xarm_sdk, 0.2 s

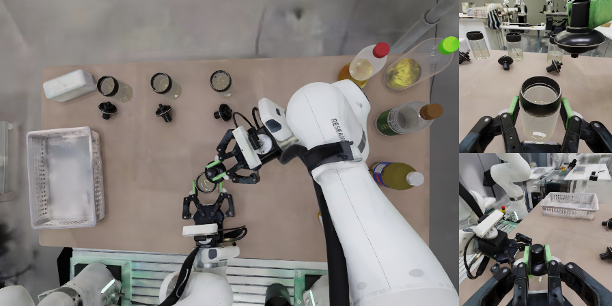R 416 -83 191, -44 85 -27, 89 45 -3, 21. L 379 -39 71, 97 8 -24, 8 -100 0, 62. Camera 449 -206 852, 1 14 -99, 0 -99 -14
right.set_servo_cartesian([415.9, -82.9, 191.4, -174.3, -74.1, 111.4])
right.set_gripper_position(221)
left.set_servo_cartesian([378.5, -38.5, 71.3, 179.8, -76.2, 4.8])
left.set_gripper_position(646)

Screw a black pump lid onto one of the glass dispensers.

right.set_servo_cartesian([397.7, -62.0, 187.9, -176.6, -77.2, 117.7])
right.set_gripper_position(3)
left.set_servo_cartesian([378.6, -38.8, 71.2, 180.2, -76.1, 4.5])
left.set_gripper_position(227)
